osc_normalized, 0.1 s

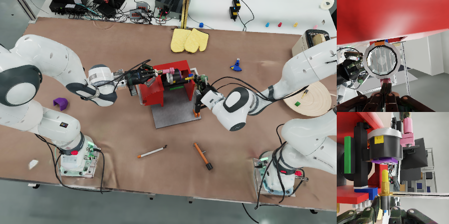R 350 -73 248, 85 47 -26, 25 9 96, 18. L 346 114 282, 34 -94 -1, 93 34 14, 0. Camera -283 28 1110, 44 3 -90, 9 -100 1

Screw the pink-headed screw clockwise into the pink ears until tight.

[0.000, 0.000, 0.000, 0.000, 0.000, 0.000, 1.00, -0.001, -0.001, -0.002, 0.104, -0.290, 0.004, 1.00]
